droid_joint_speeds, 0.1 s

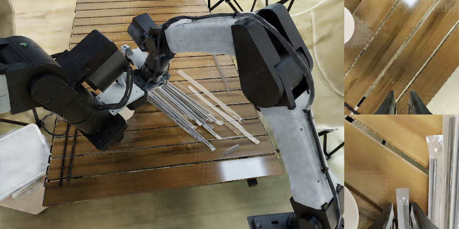R joints 36 134 105 -41 -7 0, 416 15 10, 20 30 -93, 62 -78 -12, 19. L joints -51 80 60 -50 0 -1, 196 70 122, 22 -27 -94, -76 -65 0, 15. Camera -81 2 551, 59 -10 -80, -10 -99 5

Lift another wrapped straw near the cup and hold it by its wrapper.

[0.00, 0.00, 0.00, 0.00, 0.00, 0.00, 0.80, 0.00, 0.00, 0.00, 0.00, 0.00, 0.00, 0.84]
